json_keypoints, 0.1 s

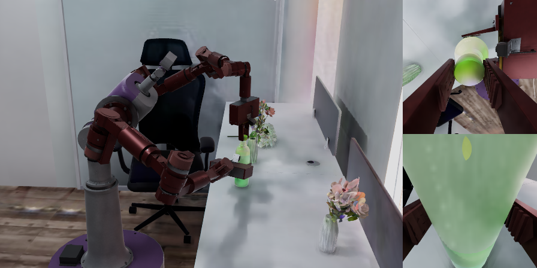R 647 -30 100, 42 89 -21, 90 -43 -1, 60. L 648 -28 228, 0 0 -100, -56 -83 0, 29. Base. Camera 599 -1852 902, -7 94 -34, 100 7 0
{"right": {"points": [596.9, -136.1, 124.9, 610.9, -12.8, 100.6, 683.0, -47.0, 99.8]}, "left": {"points": [648.1, -28.6, 348.4, 634.5, -48.7, 228.3, 662.2, -8.2, 228.4]}, "base": [0.0, 0.0, 0.000]}

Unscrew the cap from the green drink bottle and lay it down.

{"right": {"points": [595.4, -136.3, 123.1, 627.5, -21.8, 98.2, 662.7, -38.3, 97.9]}, "left": {"points": [647.6, -29.1, 358.0, 642.2, -37.2, 238.0, 653.5, -20.6, 238.1]}}
